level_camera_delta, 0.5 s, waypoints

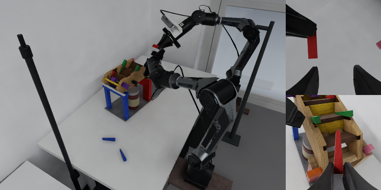R 89 451 949, -79 58 -22, -42 -23 88, 9. L 43 460 858, -9 10 99, -53 84 -13, 36. Camera 775, 0 63 78, 100 0 0

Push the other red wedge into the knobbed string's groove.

R500500500500500500491 L519480500505508502499
